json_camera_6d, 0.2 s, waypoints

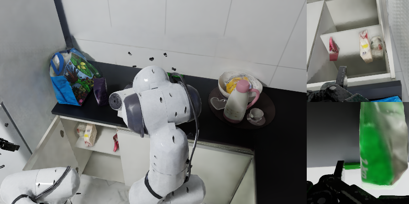R -39 -21 1366, 34 -5 94, -90 -29 31, 88. L -604 180 1078, 19 31 93, -92 -28 29, 88. Camera 1058, 0 -70 -71
{"right": {"position": [-0.039, -0.021, 1.366], "rotation": [-0.260, 0.954, 0.148, -0.904, -0.295, 0.309], "gripper": 0.088}, "left": {"position": [-0.604, 0.180, 1.078], "rotation": [-0.347, 0.908, -0.233, -0.917, -0.277, 0.285], "gripper": 0.088}}

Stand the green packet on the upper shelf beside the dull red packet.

{"right": {"position": [-0.037, -0.022, 1.372], "rotation": [-0.261, 0.954, 0.150, -0.904, -0.295, 0.308], "gripper": 0.088}, "left": {"position": [-0.604, 0.180, 1.078], "rotation": [-0.347, 0.908, -0.234, -0.918, -0.277, 0.285], "gripper": 0.088}}
